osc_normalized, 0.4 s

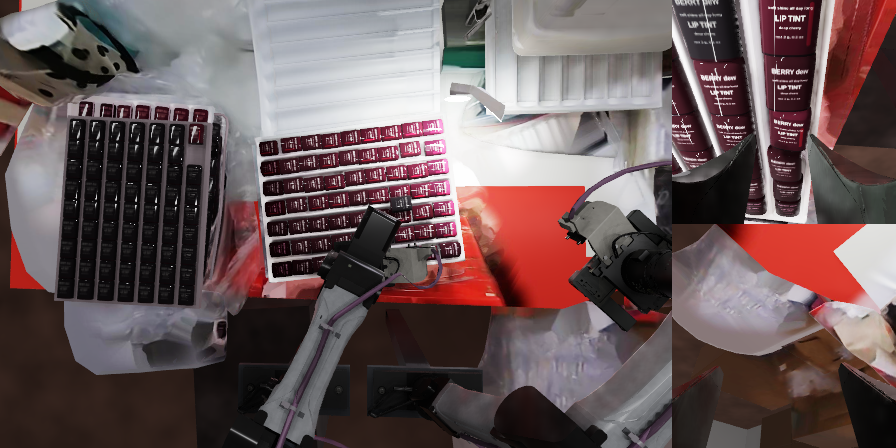R 228 -395 281, -2 1 -100, 73 -68 -2, 87. L 253 20 130, 6 -12 -99, -99 -10 -4, 38. Camera 295 -2 939, 4 6 -100, 0 -100 -6

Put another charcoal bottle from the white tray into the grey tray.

[0.000, 0.000, 0.000, 0.000, 0.000, 0.000, -1.00, 0.015, -0.012, 0.156, -0.052, -0.098, -0.001, 0.14]
